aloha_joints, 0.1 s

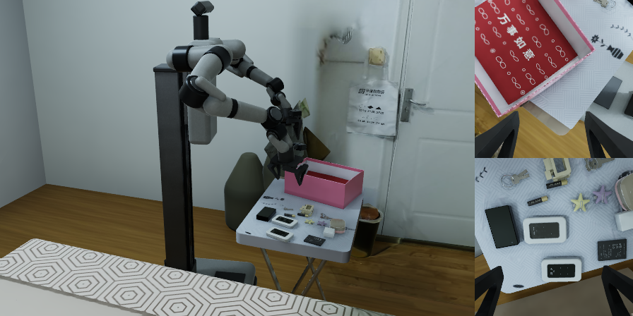R joints -5 78 -25 -130 15 48 -39, 403 -262 192, 12 23 -97, 88 -48 0, 89. L joints 2 78 -22 -140 26 41 -27, 394 163 217, 24 -45 -86, -89 -46 -1, 58. Torso joints 705. Base. Camera 449 -1814 837, -14 93 -34, 99 15 0
[0.038, 1.354, -0.379, -2.449, 0.448, 0.715, -0.464, 0.65, -0.089, 1.353, -0.443, -2.270, 0.261, 0.830, -0.688, 0.99, 0.705, 0.000, 0.000, 0.000]

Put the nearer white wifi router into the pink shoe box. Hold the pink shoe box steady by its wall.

[0.038, 1.354, -0.379, -2.449, 0.449, 0.715, -0.464, 0.66, -0.089, 1.353, -0.443, -2.270, 0.262, 0.830, -0.688, 0.99, 0.705, 0.009, 0.000, 0.004]
